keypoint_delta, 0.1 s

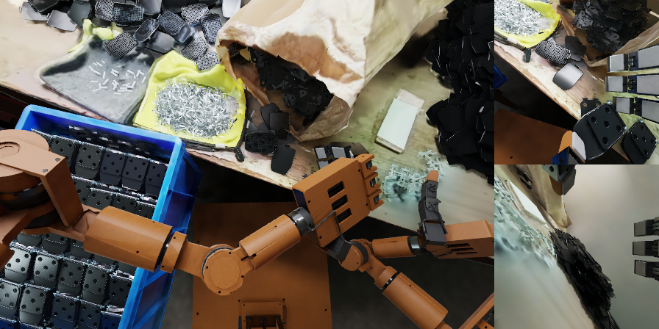R 499 533 58, 0 38 93, -100 -1 0, 114, tips -129 -30 147, -227 -163 110, -204 -195 108, -177 -221 95. L 163 561 25, -42 90 13, 27 -2 96, 68, tips -131 51 136, -168 137 124, -134 158 128, -108 181 117. Camera 636, 1 98 17, 100 -1 0

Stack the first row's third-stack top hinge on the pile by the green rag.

R500500500i501500501m500500500r500500500 L563509489498503492501500501t501499501i500500501m500500500
